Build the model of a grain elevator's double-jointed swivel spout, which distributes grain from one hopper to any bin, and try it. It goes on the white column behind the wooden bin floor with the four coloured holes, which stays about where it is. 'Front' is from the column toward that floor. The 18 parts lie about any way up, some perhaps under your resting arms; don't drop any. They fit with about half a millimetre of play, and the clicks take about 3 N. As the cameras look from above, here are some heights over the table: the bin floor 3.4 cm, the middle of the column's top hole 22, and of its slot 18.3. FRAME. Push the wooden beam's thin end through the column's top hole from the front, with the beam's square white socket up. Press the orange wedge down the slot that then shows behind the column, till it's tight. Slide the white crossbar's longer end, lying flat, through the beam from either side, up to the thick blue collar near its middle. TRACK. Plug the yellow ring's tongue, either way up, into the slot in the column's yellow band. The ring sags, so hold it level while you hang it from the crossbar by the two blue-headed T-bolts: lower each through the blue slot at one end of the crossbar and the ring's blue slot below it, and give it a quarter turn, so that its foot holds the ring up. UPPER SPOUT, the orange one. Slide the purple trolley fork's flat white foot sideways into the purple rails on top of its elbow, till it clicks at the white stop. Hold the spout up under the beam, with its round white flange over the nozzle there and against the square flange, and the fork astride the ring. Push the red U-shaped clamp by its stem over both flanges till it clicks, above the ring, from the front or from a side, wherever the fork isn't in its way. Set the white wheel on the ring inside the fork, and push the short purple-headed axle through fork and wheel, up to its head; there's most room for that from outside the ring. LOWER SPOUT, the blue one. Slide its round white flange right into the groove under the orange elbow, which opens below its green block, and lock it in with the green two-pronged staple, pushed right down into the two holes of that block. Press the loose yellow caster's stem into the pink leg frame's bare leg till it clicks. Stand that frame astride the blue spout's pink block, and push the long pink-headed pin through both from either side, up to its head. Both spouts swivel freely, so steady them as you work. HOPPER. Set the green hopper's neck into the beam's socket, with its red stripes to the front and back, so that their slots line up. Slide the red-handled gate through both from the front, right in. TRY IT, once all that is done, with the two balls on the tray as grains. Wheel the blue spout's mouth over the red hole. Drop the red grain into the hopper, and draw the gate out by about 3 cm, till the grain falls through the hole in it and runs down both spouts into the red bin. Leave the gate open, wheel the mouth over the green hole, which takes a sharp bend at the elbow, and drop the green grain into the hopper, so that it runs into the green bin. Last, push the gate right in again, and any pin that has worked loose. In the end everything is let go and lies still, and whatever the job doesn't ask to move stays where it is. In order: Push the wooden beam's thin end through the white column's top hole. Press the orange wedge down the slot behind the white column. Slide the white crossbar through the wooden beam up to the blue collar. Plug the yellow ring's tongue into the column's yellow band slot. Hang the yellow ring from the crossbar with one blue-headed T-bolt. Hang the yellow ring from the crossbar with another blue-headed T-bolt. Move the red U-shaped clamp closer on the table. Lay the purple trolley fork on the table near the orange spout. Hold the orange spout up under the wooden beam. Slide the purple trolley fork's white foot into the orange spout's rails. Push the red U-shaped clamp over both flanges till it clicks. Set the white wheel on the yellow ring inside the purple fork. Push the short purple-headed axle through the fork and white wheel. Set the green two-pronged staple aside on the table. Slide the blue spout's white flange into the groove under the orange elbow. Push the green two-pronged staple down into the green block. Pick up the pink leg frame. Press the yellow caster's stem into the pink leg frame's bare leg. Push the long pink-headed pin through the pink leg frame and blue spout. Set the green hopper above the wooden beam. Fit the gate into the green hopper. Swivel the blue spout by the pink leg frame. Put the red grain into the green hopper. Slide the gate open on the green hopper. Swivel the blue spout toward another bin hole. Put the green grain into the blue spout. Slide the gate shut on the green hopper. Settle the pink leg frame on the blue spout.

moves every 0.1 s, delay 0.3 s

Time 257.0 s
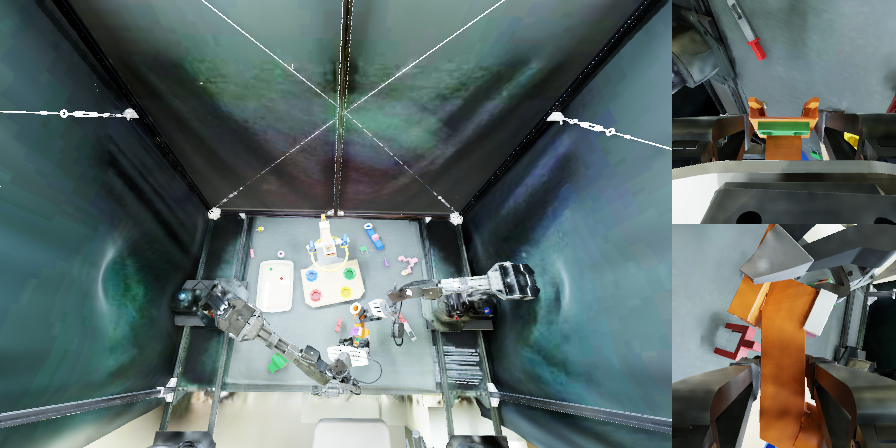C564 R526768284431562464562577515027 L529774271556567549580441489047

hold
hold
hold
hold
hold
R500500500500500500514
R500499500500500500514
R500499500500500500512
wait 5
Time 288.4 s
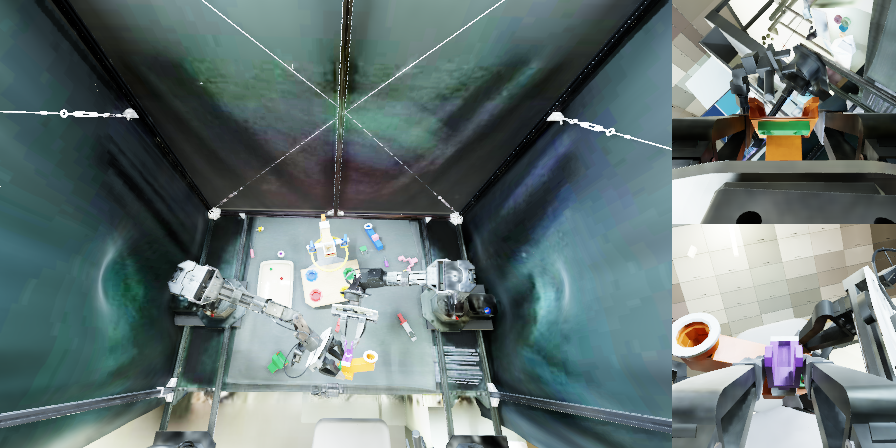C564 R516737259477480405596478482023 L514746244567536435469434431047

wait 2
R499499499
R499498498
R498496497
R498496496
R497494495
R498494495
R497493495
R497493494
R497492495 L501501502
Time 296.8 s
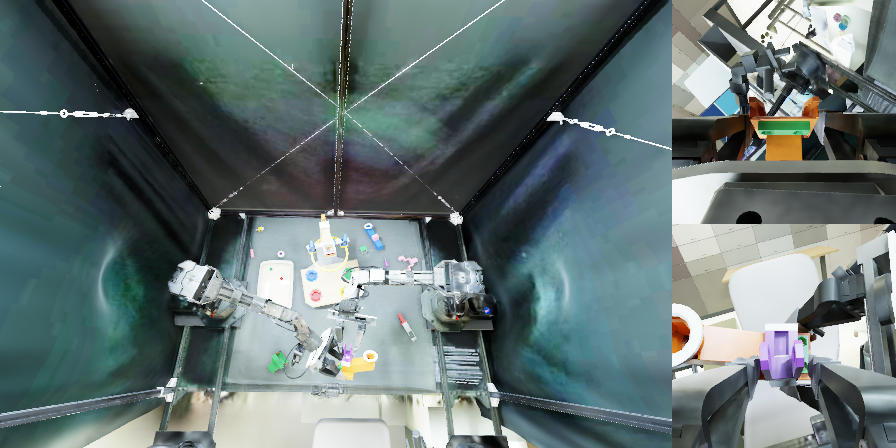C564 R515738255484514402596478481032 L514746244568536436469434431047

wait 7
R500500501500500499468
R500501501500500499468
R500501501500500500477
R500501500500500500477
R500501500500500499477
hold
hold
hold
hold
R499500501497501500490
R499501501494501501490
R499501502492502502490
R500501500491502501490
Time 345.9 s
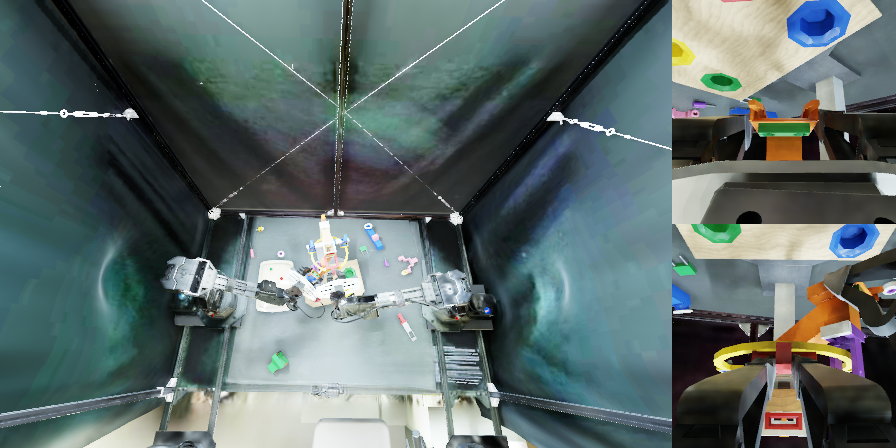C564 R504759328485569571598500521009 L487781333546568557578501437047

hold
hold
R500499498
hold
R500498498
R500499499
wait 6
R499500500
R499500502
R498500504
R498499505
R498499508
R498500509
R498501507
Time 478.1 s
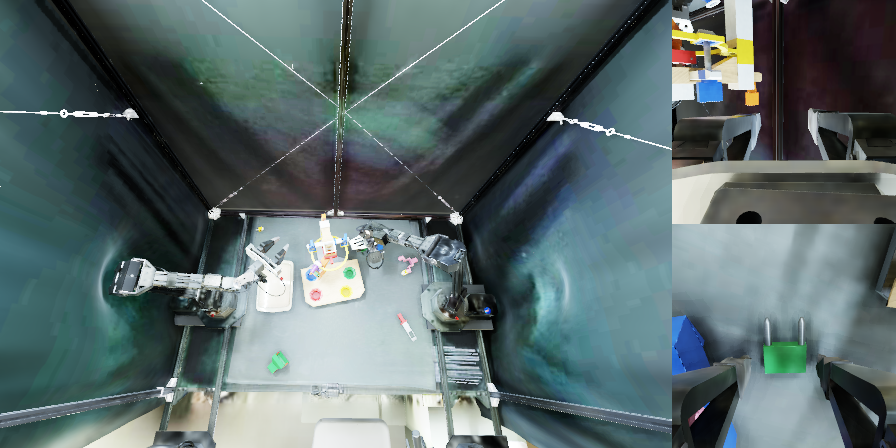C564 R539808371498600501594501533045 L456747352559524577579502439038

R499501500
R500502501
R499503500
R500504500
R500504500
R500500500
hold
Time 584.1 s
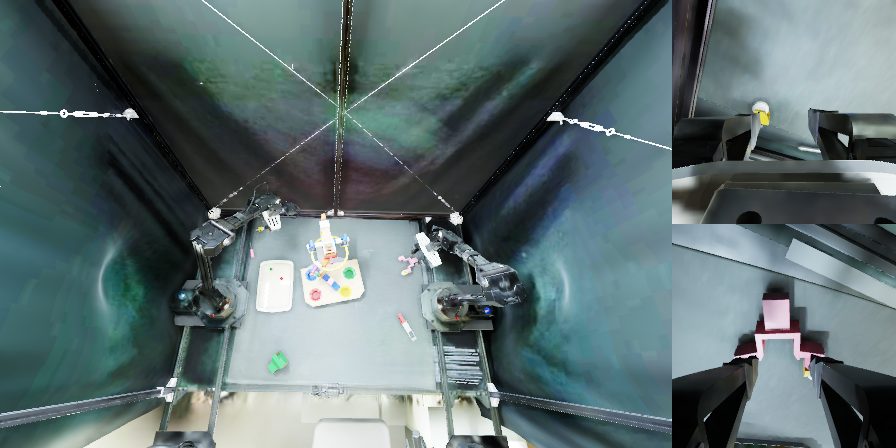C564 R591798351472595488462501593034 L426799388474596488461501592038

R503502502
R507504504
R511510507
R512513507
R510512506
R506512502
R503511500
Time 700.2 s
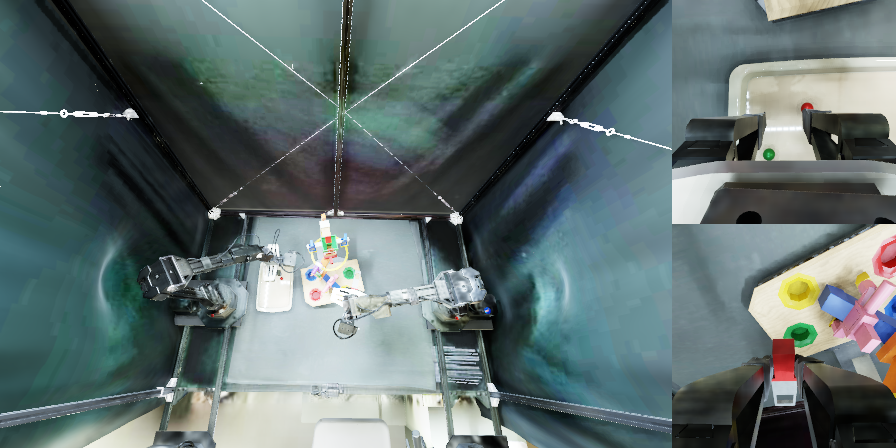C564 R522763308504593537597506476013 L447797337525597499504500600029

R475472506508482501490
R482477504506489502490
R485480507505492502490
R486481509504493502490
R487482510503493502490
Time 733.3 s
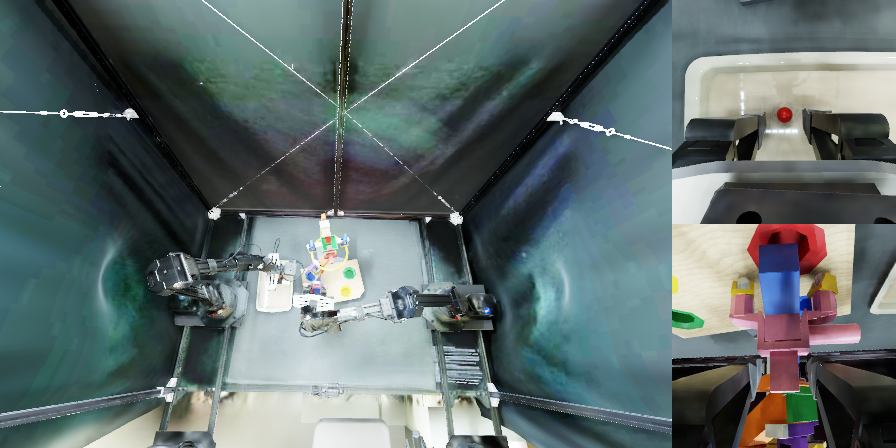C564 R488781320504569572600503491029 L447808331526597499502501600029

hold
hold
hold
L500500499501500500470
L500499500501499500470
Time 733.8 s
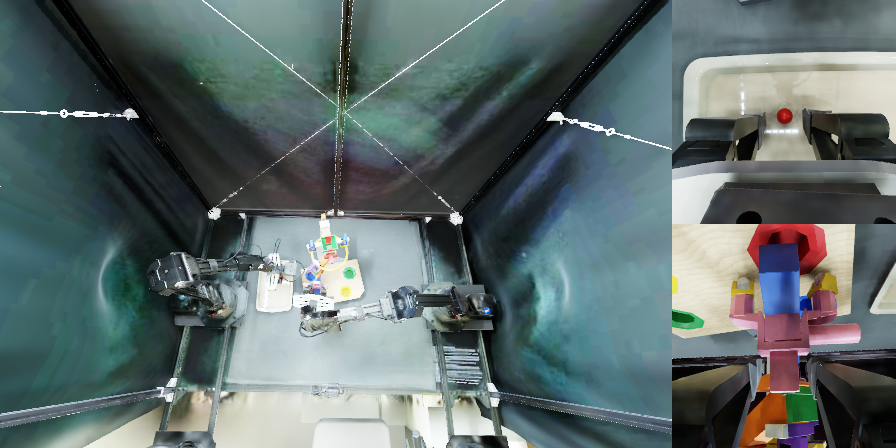C564 R488781320504569572600503491029 L447808331526597499502500600029

L500500500500499500484
L500499501500499500488
L500499500500500500488
L500499501500500499488
hold
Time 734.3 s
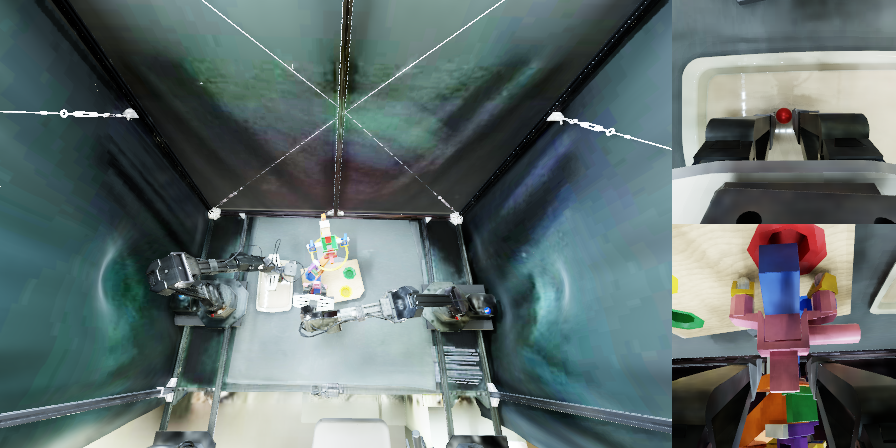C564 R488781320504569572600503491029 L447808331526597499502500600013

hold
hold
hold
hold
hold
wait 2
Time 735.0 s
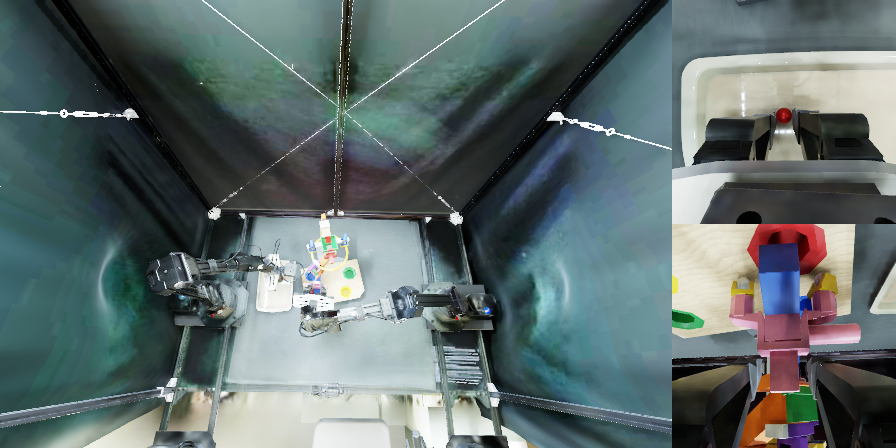C564 R488781320504569572600503491029 L447808331526596499503500600013

R500496495 L500493500
R499490491 L501486500
R500481487499498499500 L503474500
R501475483497497499500 L506465502
R506465484493494499500 L510454502500499500490
R509454488490492499500 L513448502
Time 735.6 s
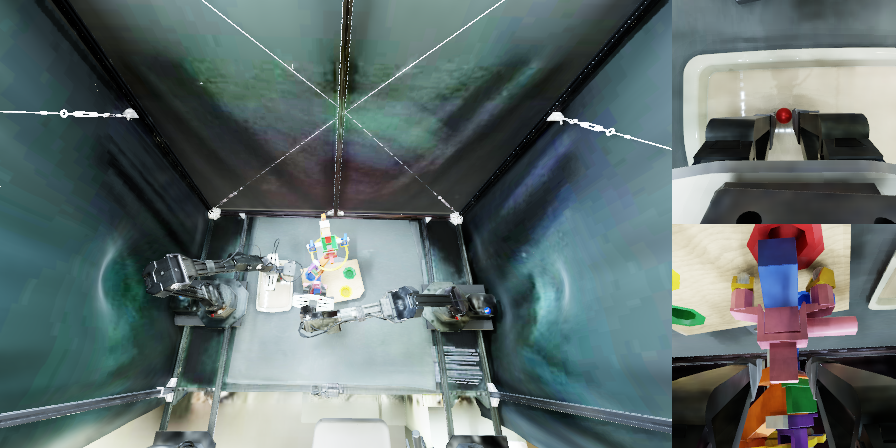C564 R488779319504569572600503491029 L446806330526597499503500600013

R514442492487489500500 L522442505499499499490
R518440494486488499500 L530440507499499499490
R520447497488489500500 L535440509500498500490
R520456499490490500500 L538441509501498500490
R516471500493493500500 L534450508501498501490
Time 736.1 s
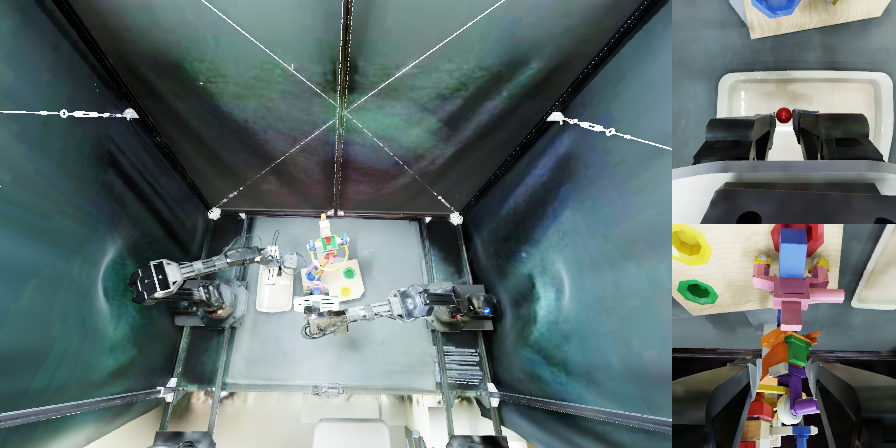C564 R490762312497578563600500504029 L450786332526597498500502600013

R511483501495495499500 L530456507501498500490
R509489500496496499500 L526461505501498500490
R506495501498498499500 L519473503
R505498502 L520473503501498500490
R503502502 L525470505
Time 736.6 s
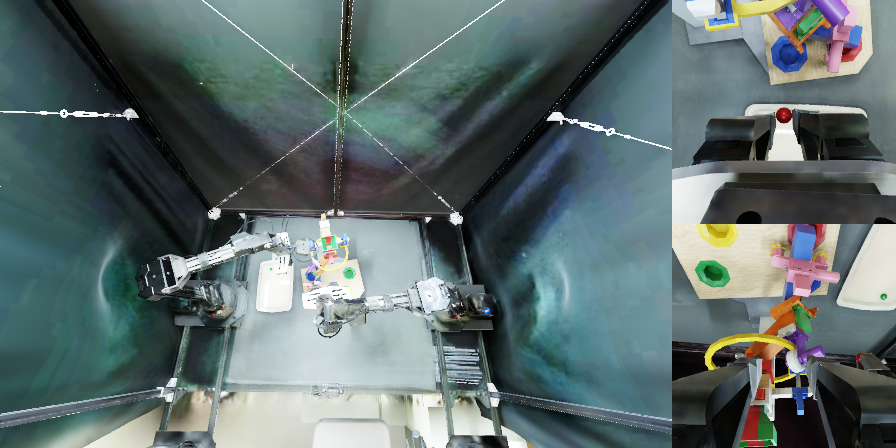C564 R496745311489585552598502517029 L463764336525597500495502600013

R503502502 L529465505501498500490
R502503502 L522475503
R502502502 L522475502501498499490
R502501502 L526471503501497499490
R501501502 L528468504501497499490
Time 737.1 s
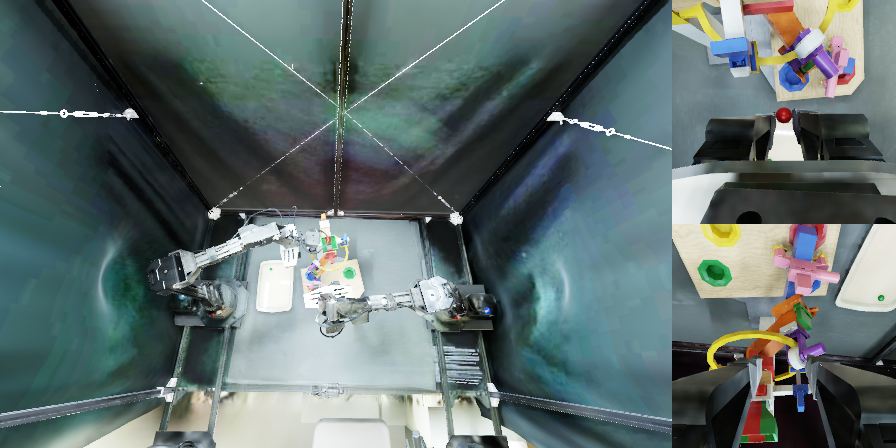C564 R497744311488585551598502519029 L471752338524597501492501600013

L530468503501497499490
L532467504502497499490
L527473502501497499490
L529479504
L532484506501498498490
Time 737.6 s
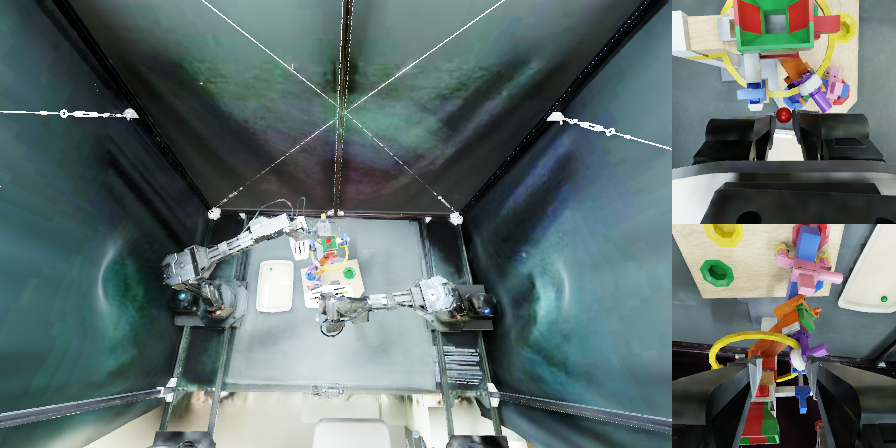C564 R497744312489586550598502518029 L481741341524597503487500599013

L531487506
L526494504
L521500502
L517502501
L514502500501499498490
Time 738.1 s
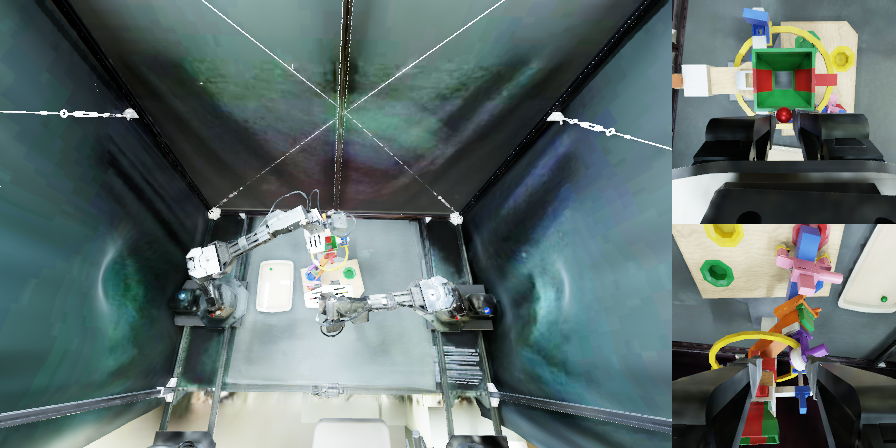C564 R497744312489586550598502518029 L493735344524597504484500599013

L512499500
L509499498
L506500496
L504501496
L502502496
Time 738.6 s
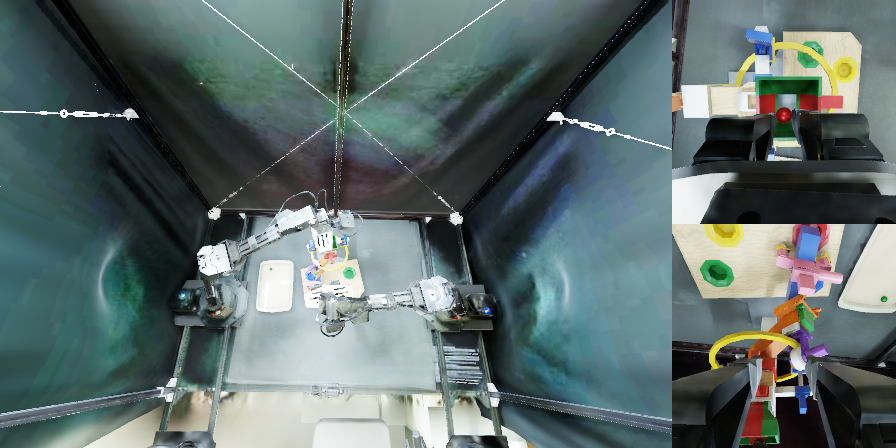C564 R497744312489586550598502518029 L498738346524597504483500598013

L501502496
L501498496
L501495496
L501492495
L500491495
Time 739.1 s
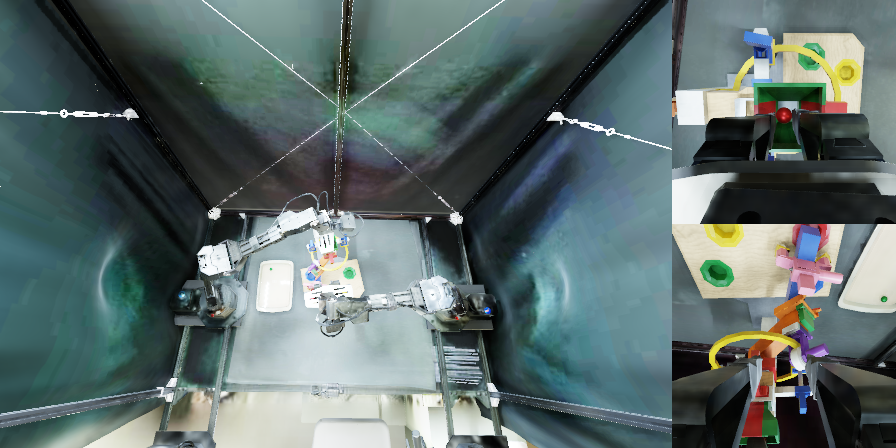C564 R497744312489586550598502518029 L499741346524597504482500598013

L500491496
L500493497
L500497499
L500497501
hold
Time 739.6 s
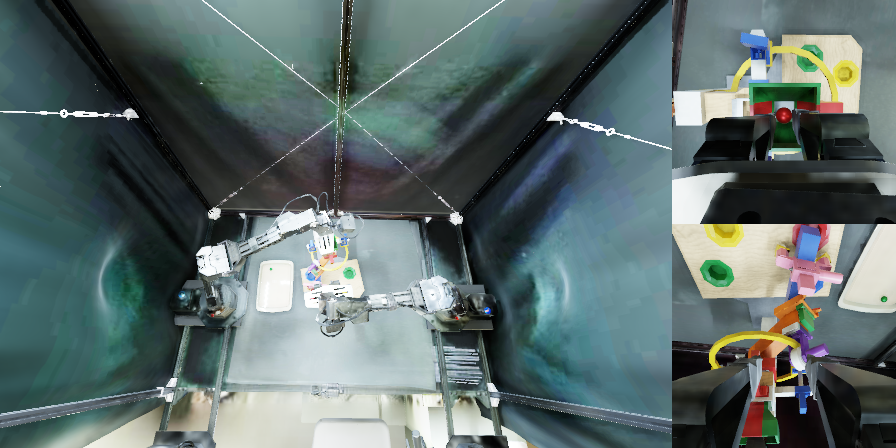C564 R497744312489586550598502518029 L499740345525597505483500598013

hold
L500495500
L501490500
L501490500
L502495501
L502504501
L502509501
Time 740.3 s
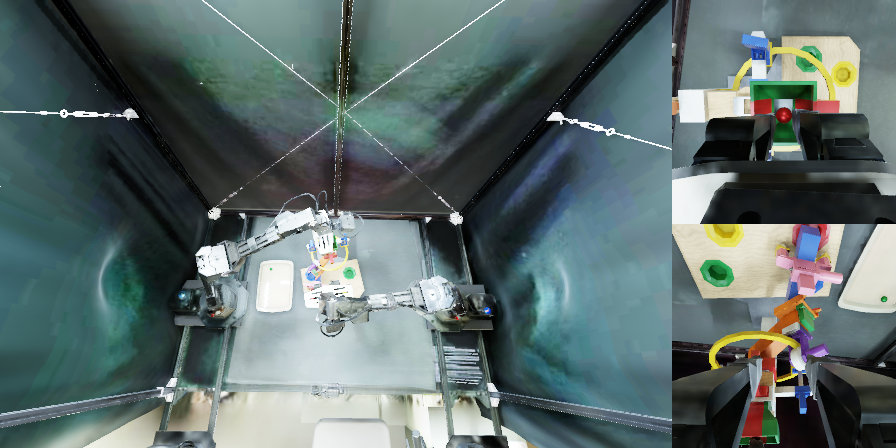C564 R497744312489586550598502518029 L499737345526596505483499598013

L502513501
L501514501
L500510500
L500505500
L499503500
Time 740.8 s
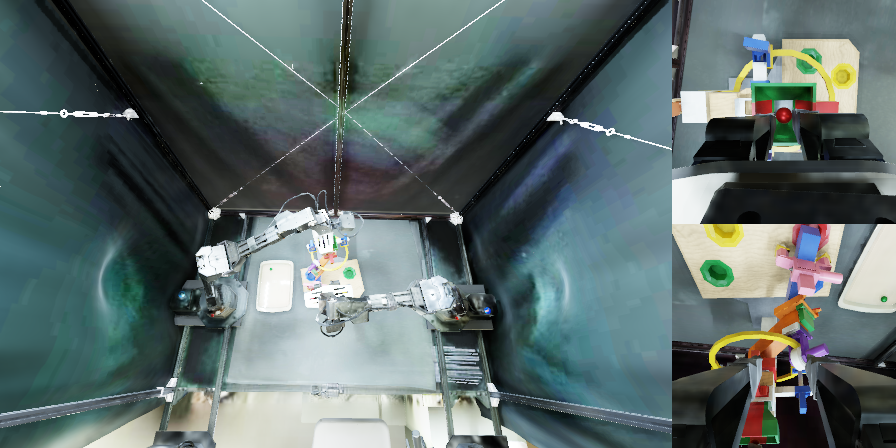C564 R497744312489586550598502518029 L499738345527596505483499598013

L499502500
L499502500
L499503500
hold
hold
hold
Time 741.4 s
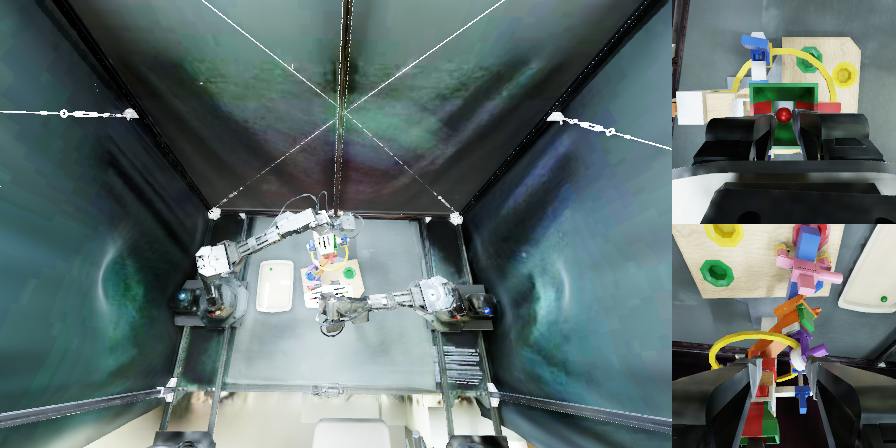C564 R497744312489586550598502518029 L499739345526596505482499598013

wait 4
L500500500500500500514
L500500499499500500509
L500500500500500500506
hold
hold
hold
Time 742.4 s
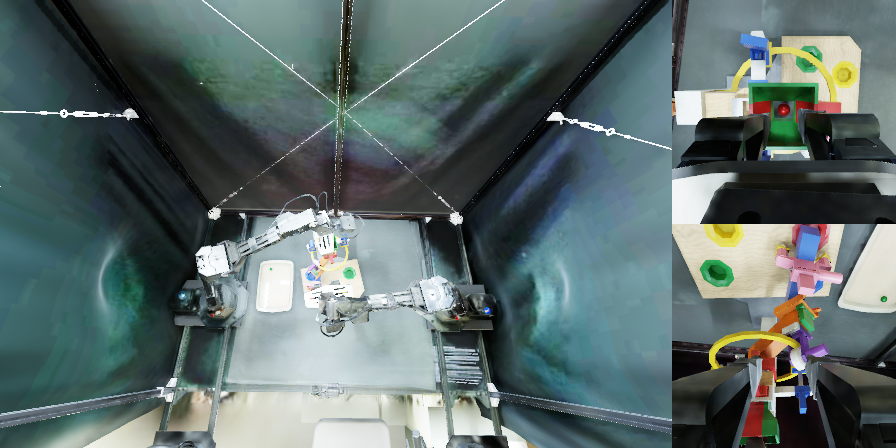C564 R497744312489586550598502518029 L499740345526597505483500598021

hold
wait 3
R501501506501500500496 L500496500500500500508
R502501511503501501500 L500491500500500500508
R505501521507501502500 L500485500500500500505
R509499529510502502500 L500483501
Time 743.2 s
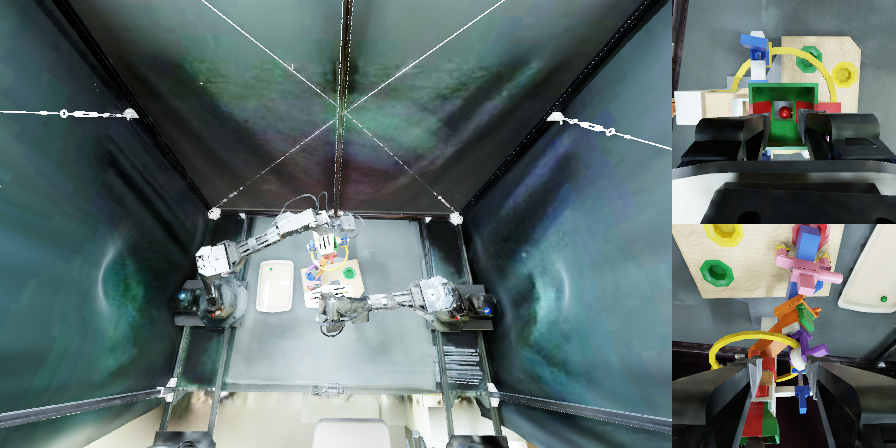C564 R497744312489586550598502518029 L499740345526597505483500598022

R512498536513502503500 L495491501500501501500
R514499540514501503500 L490499502499503502500
R511500528510500502500 L491501502
R510499523509500501500 L483502502499502501500
R510500521509499501500 L477504502500503501500
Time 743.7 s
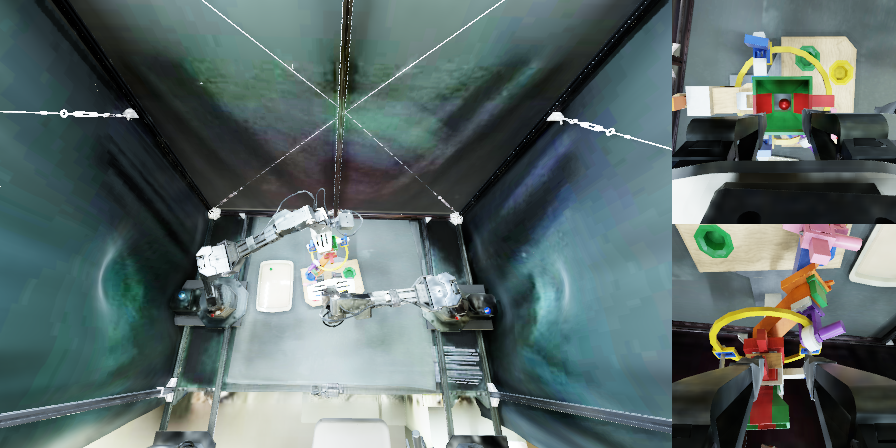C564 R500745323487577563598502518026 L497734344526597505485499599028

R509500515506499500500 L469510503499505501500
R506500508 L464516503499505502500
R504500504 L475514504499503501500
R503501502 L477518505499502501500
R503501501 L474523504499503501500
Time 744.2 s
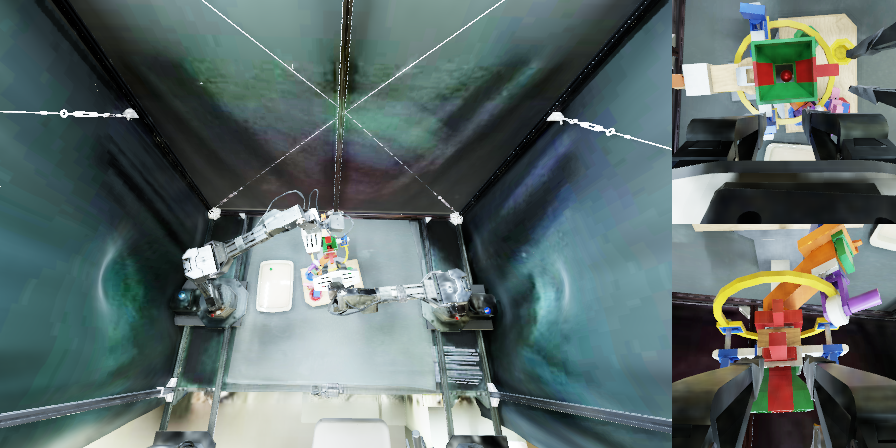C564 R502744330485570569598502519026 L488736345525597503491499600028

R502501501 L473524505499503501500
L472526506498503501500
L471530504498503501500
L471531503498502501500
L470531501498502500500
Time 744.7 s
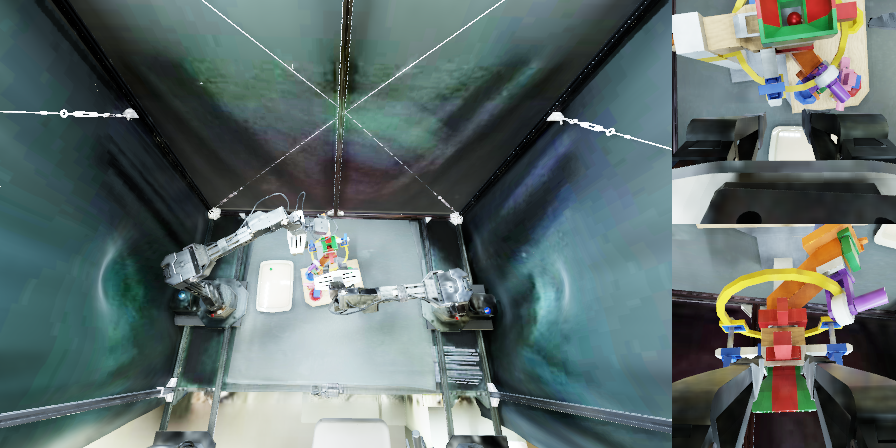C564 R503745331485570570598502519026 L476743346524597501496500600028

L470532499
L470533498498501501500
L471533497498502501500
L471534495498502501500
L472533495
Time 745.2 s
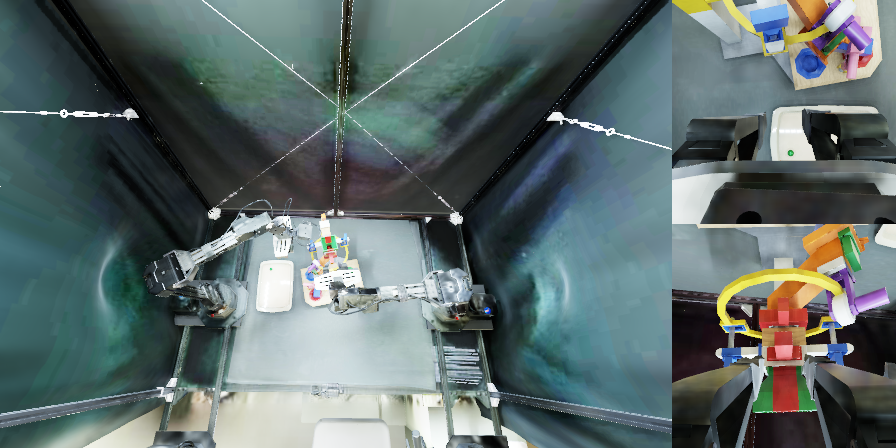C564 R503745331485570570598502519026 L462754346525597499501500600028

L472534493498501500500
L472536493
L473536493
L476538495497500501500
L478541496497500501500
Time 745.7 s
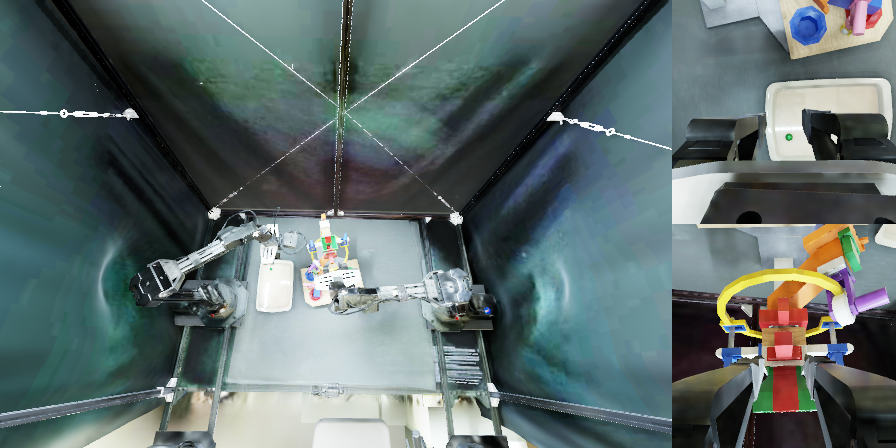C564 R503745331485570570598502519026 L450766344526596499504500600028

L479541498
L480539497
L481536497
L484532498498499502500
L487527498
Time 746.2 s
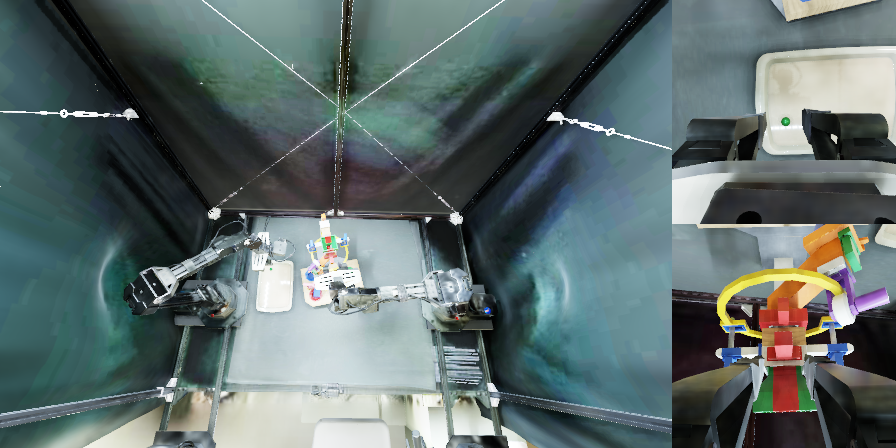C564 R503745331485570570598502519026 L440781342527596499505500600028

L490523497
L490520497497499502500
L491518497497499502500
L492517496497499502500
L493515496497499502500
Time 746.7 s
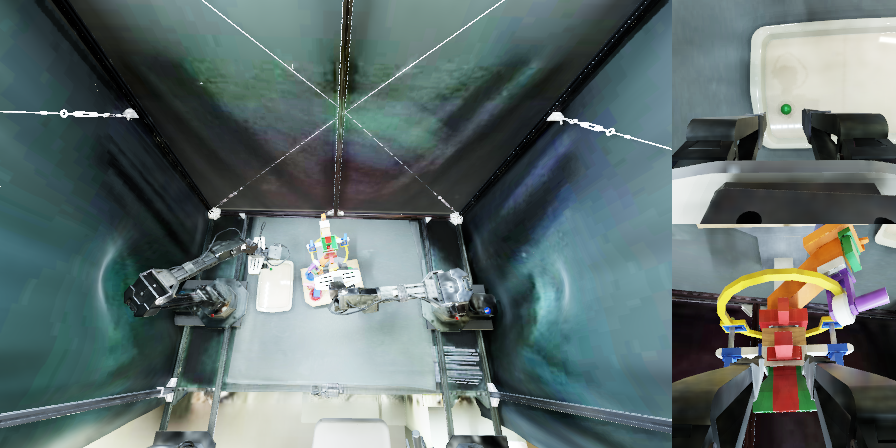C564 R503745331485570570598502519026 L434790342528596500505498600028

L493515496497499502500
L494514497497499502500
L494513497497499502500
L494513496496499503500
L495511496496499503500
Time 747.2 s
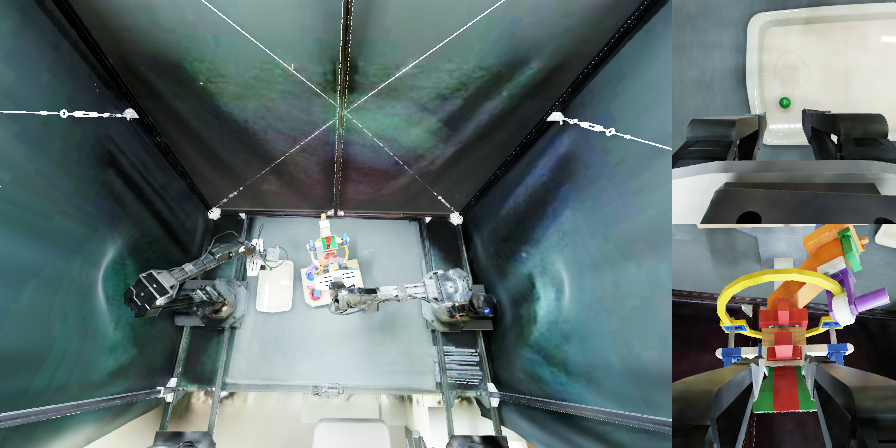C564 R503745331485570570598502519026 L432794342528596501505498600028

L496509497496500502500
L497508497497500502500
L497508497496499502500
L497508497496499502500
L497508497496499503500
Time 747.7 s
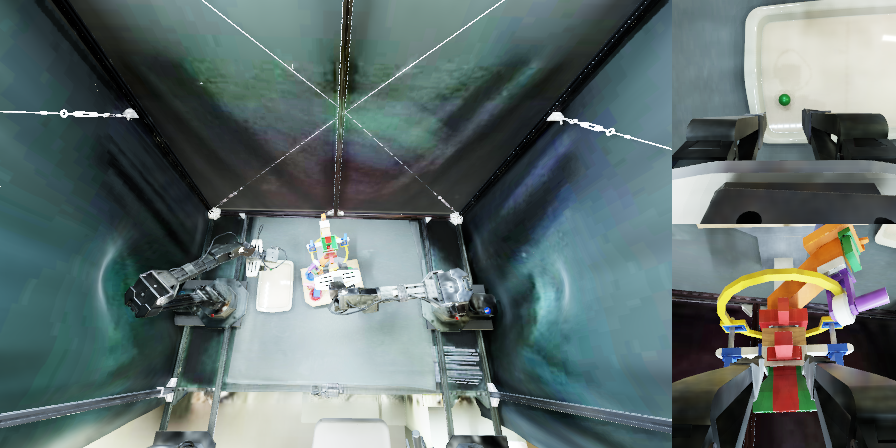C564 R503745331485570570598502519026 L431795342528596501505497600028

L497507497497499502500
L499504498
L499502499
hold
hold
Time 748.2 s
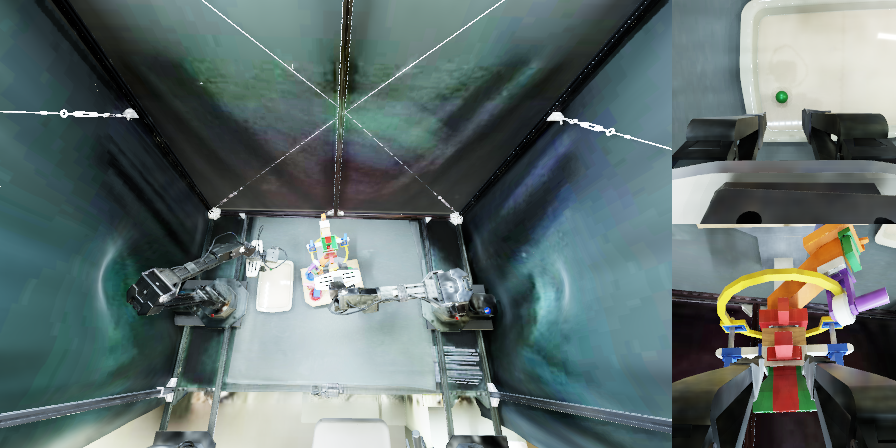C564 R503745331485570570598502519026 L430797341527596499505500600028

hold
R500502502
R500503504
R499505505
R500505507
R500504505
R500505506
R500507505
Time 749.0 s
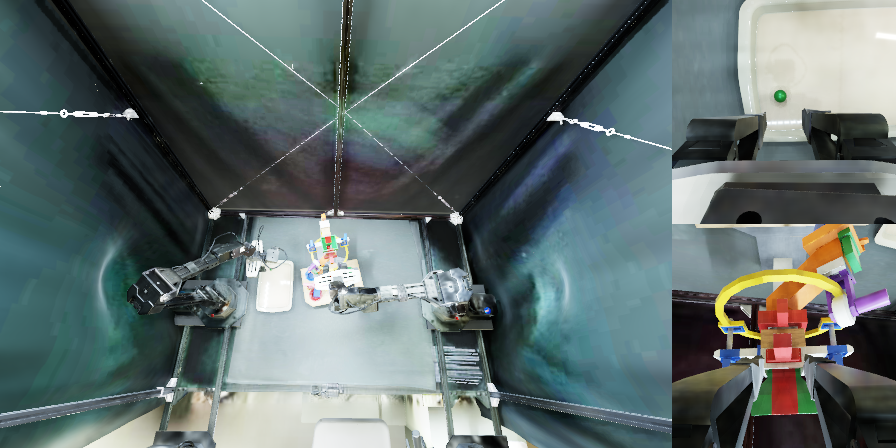C564 R503745332485570570598502519026 L430797341526596498504501600028

R499507507
R499507507
R499507506
R500508506
R499509506
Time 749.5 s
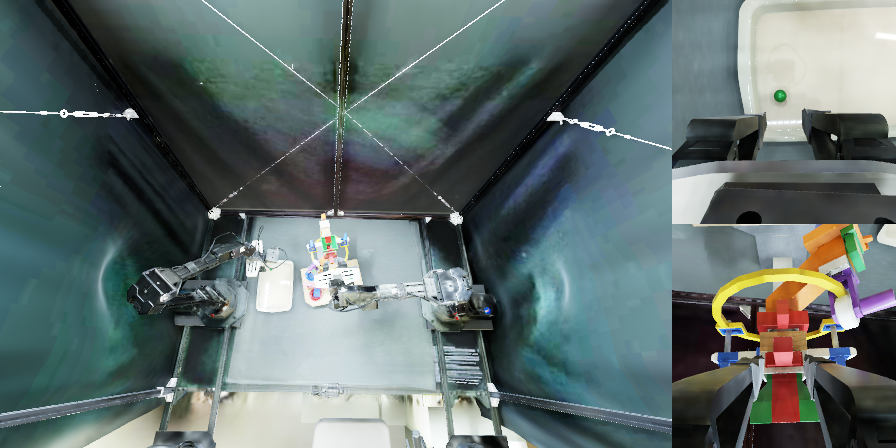C564 R502747334485570570598502519026 L430797341526596498504501600028

R499509507
R499509507
R499509506
R499510506
R499509505
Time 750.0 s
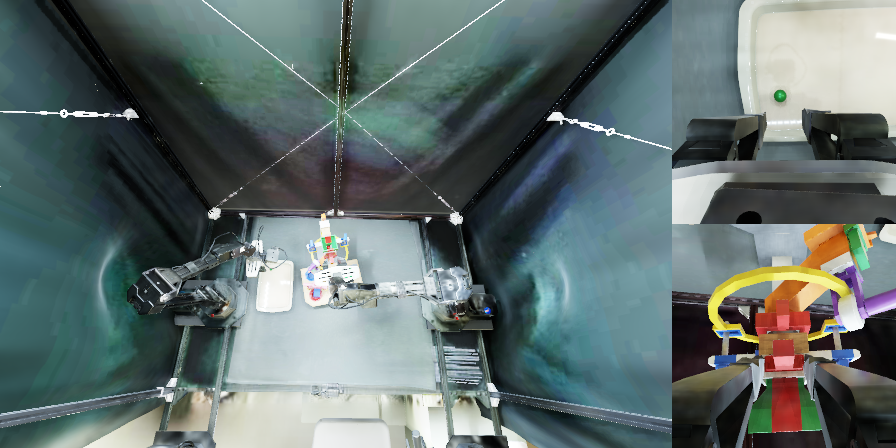C564 R502748336484570570598503519026 L430797341526596498504501600028

R499509504
R499507503
R499507502
R499507502
R499507502
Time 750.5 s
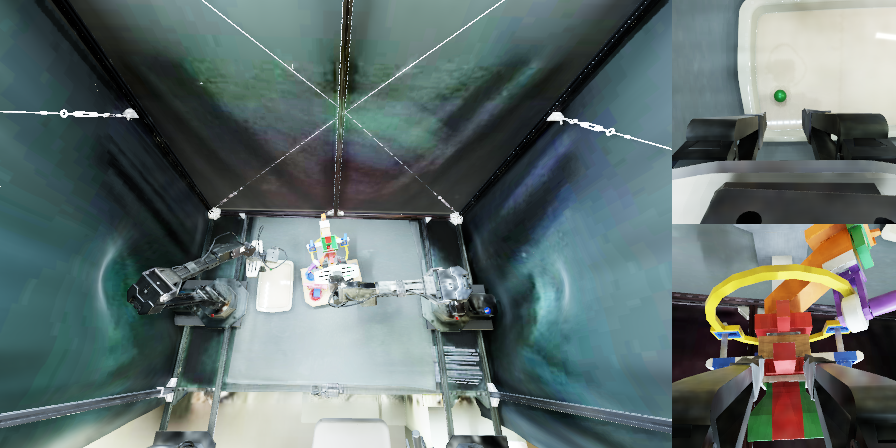C564 R502749337484570570598503519026 L430797341526596498504501600028

R500506502
R500503501
R500502501
hold
hold
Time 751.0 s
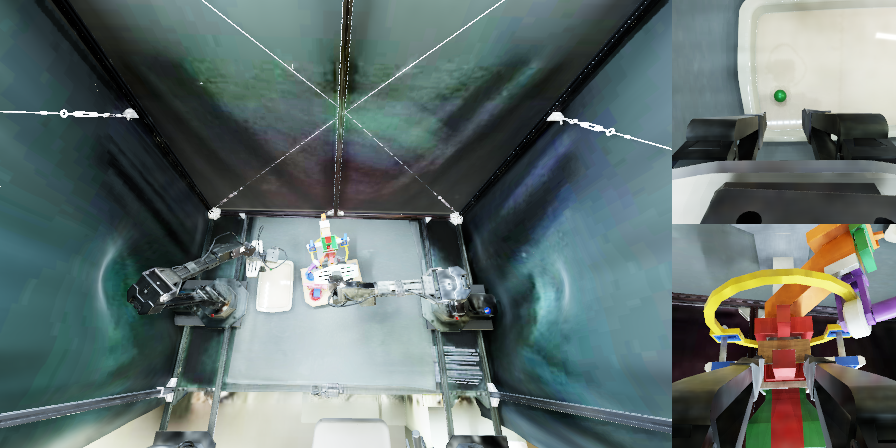C564 R502751337485570570598502519026 L430797341526596498504501600028

hold
R500500500500500501474
R500500500500500501473
R500499500500500501487
R500499500500500500487
R500499500500500500487
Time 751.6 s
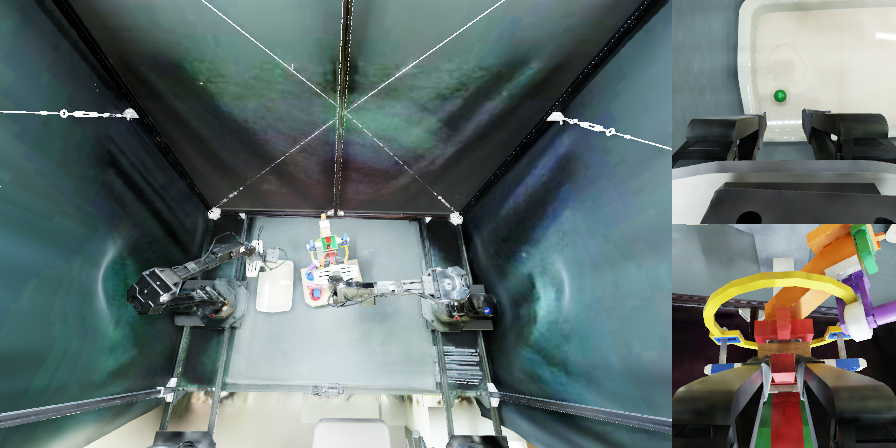C564 R502751338485570570598502519014 L430797341526596498504501600028

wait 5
R500499499
R500499498
R500499496
R501499494
R501499491
R502499490
R501500490
R501500491
R502500491
R502499491
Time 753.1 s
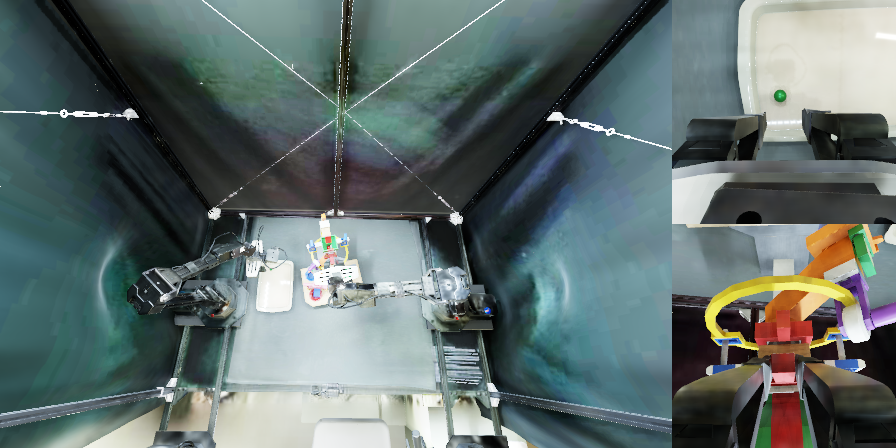C564 R502751336485570570598502518013 L430797341526596498504501600028

R502500490
R502500489
R502500490
R502500490
R502499489
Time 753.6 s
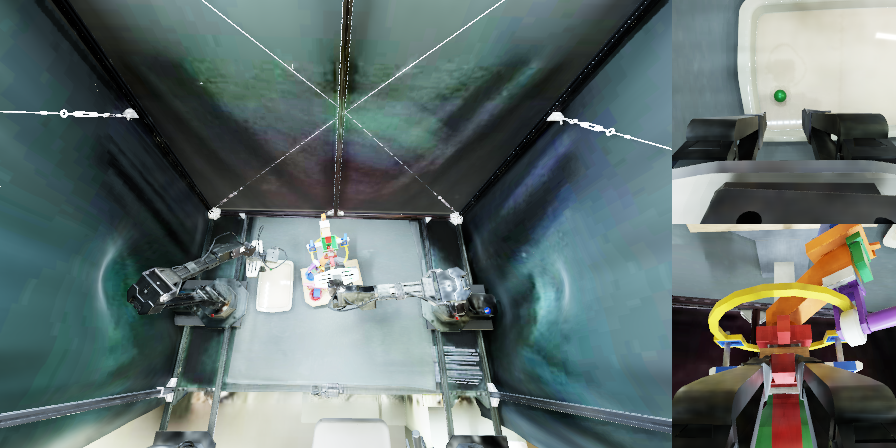C564 R502751334486569570598502518013 L430797341526596498504501600028

R502499489
R502499489
R502499491
R502499491
R502499493
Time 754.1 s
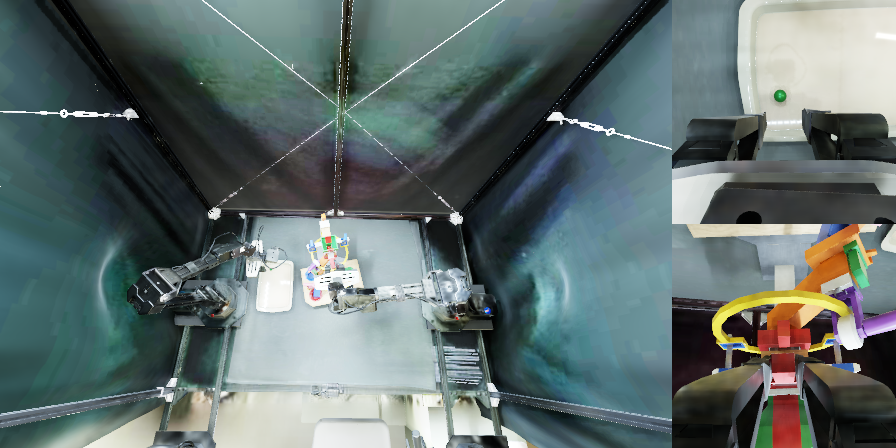C564 R503751332486569571598502518013 L430797341526596498504501600028

R502499493
R501499494
R501499494
R501499494
R501499495
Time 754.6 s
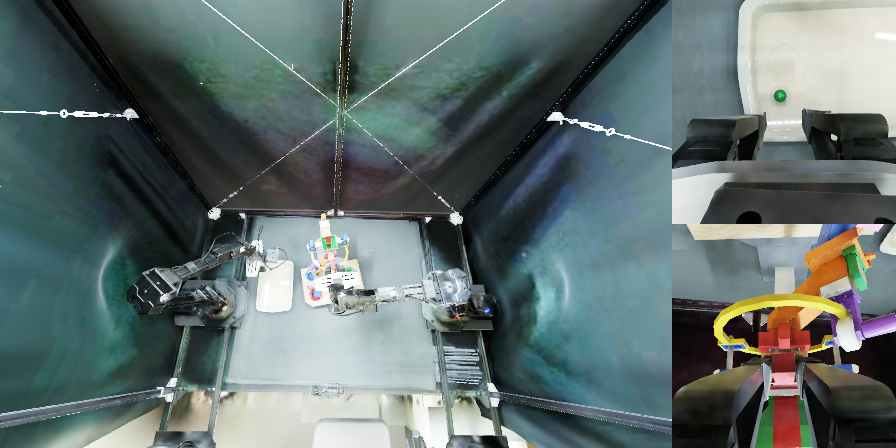C564 R503751331486569571598502518013 L430797341526596498504501600028

R501499495
R501499496
hold
hold
R500499502
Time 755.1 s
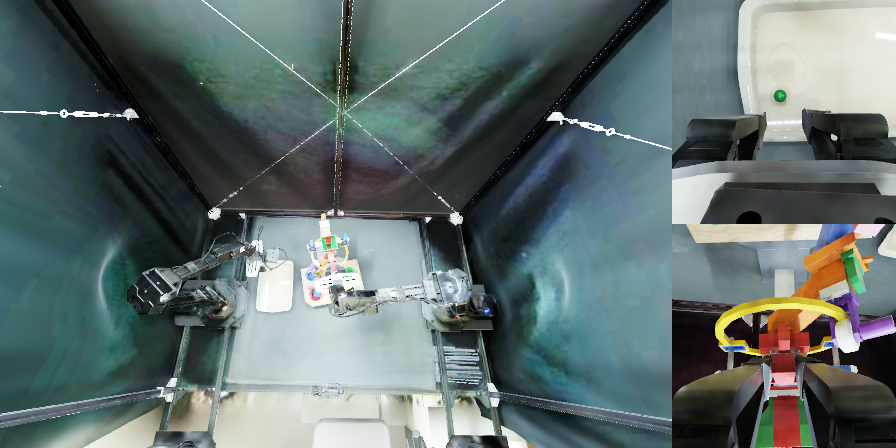C564 R503751330486570570598502518013 L430797341526596498504501600028

R500499502
hold
hold
R500500500500500500514
R500500500500500500510
R500500500500500500507
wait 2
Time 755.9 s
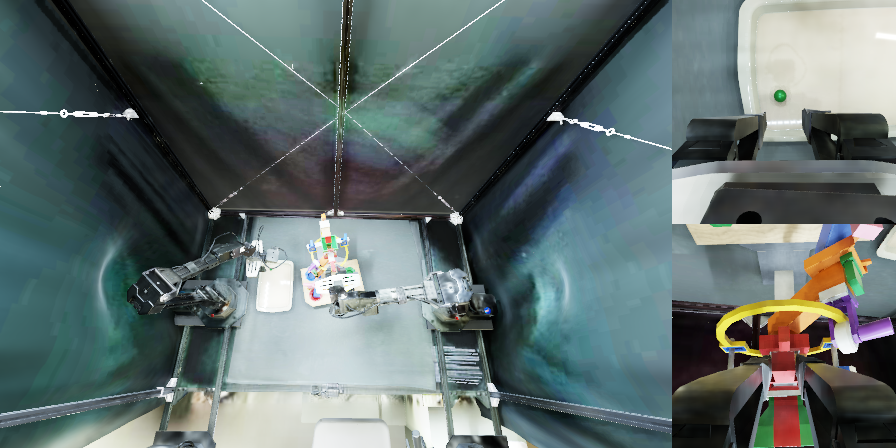C564 R503751330485570570598502518018 L430797341526596498504501600028

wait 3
R501496496500500500514
R502492492500500500514
R502487487500500500509
R501483482
R497482479498498503500
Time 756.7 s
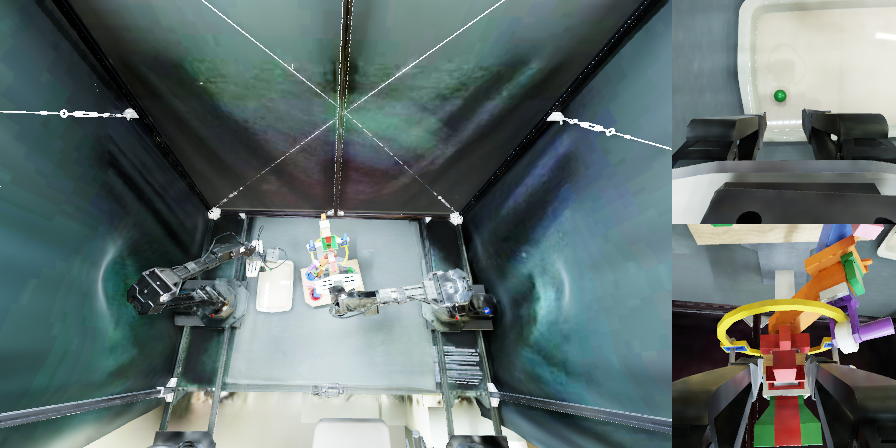C564 R504751329486570570598501518035 L430797341526596498504501600028

R495484478497498503500
R487494477494496505500
R481504477491494506500
R473512474488492507500
R470516471487492508500
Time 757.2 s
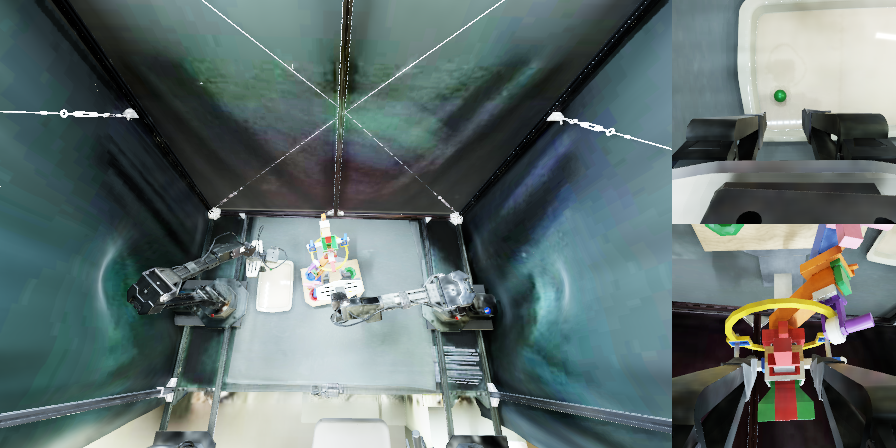C564 R504746321484572568598504519036 L430797341526596498504501600028

R475514477490494506500
R475515475489494506500
R473515471488494508500
R473515472488494507500
R472514469487495508500
